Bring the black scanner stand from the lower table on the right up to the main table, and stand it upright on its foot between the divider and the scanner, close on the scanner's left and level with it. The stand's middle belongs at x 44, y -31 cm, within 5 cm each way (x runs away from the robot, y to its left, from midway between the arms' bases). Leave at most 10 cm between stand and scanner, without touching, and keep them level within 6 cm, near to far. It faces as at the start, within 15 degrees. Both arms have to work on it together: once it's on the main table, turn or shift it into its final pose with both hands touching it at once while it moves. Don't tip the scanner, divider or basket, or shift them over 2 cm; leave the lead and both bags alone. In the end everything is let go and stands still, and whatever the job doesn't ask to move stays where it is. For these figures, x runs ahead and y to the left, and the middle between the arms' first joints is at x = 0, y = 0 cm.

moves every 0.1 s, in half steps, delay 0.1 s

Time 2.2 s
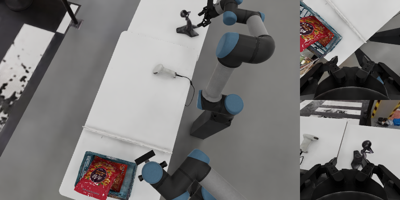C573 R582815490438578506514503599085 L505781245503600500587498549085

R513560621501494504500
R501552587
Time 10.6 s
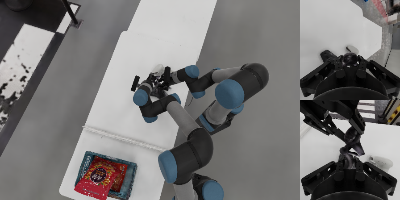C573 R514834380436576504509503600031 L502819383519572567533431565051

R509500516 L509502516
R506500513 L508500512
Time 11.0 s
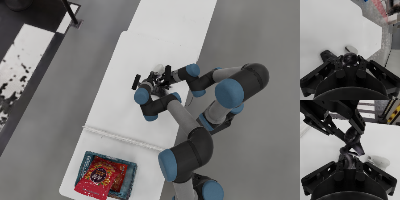C573 R515834382436576504509503600031 L504819385519572567533431565051

R508500512 L508500512
R505500511 L507500510
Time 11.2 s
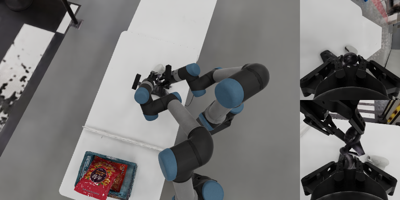C573 R515834383436576504509503600031 L504819386519572567533431565051

R505500509 L507502508
R505500509 L507502508
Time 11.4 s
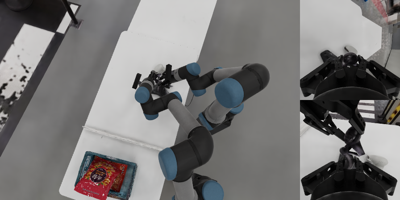C573 R516834383436576504509503600031 L504819386519572567533431565051

R504500507 L506500507
R504500507 L506500507
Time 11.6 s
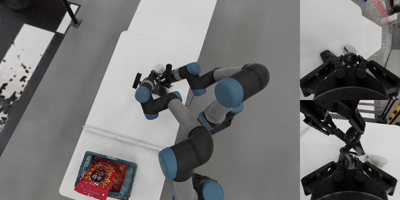C573 R516834384436576504509503600031 L505819387519572567533431565051

R504500507 L504502507
R504500507 L504502507
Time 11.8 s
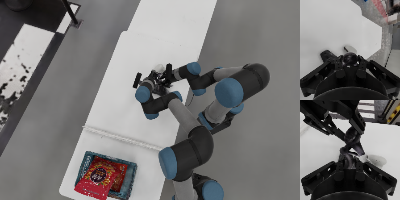C573 R516834384436576504509503600031 L505819387519572567533431565051

R504500507 L504500507
R504500505 L506500505
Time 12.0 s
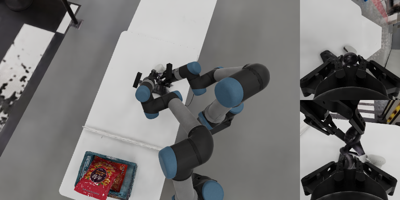C573 R517834385436576504509503600031 L505819388519572567533431565051

R504500507 L506500507
R504500507 L504500507
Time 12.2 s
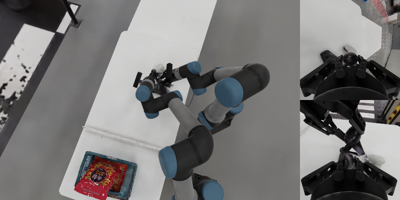C573 R517834385436576504509503600031 L506819389519572567533431565051

R504500507 L504500507
R504500507 L504500505
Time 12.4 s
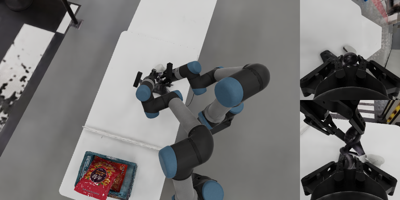C573 R517834386436576504509503600031 L506819389519572567533431565051

R504500505 L504500505
R504500507 L504500507
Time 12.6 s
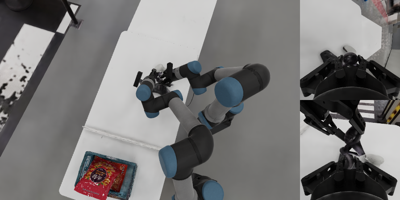C573 R518834386436576504509503600031 L506819389519572567533431565051

R502500506 L504500505
R501500504 L503500503
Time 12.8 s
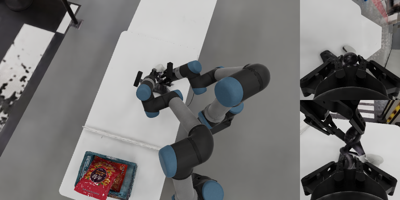C573 R518834387436576504509503600031 L506819390519572567533431565051

hold
hold
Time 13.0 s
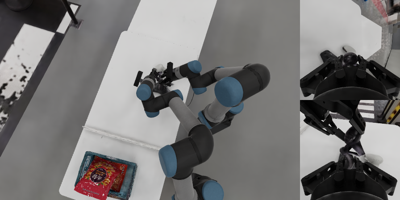C573 R518835387436577504509503600031 L506819390519572567533431565051

hold
R501500502500500500535 L502500499500500500534
R501500502500500500535 L502500499500500500534
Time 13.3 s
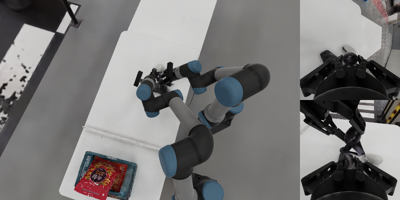C573 R518835387436577504509503600031 L506819390519572567533431565051

R502498501500500500535 L502498499500500500534
R502498501500500500528 L499498498500500500525
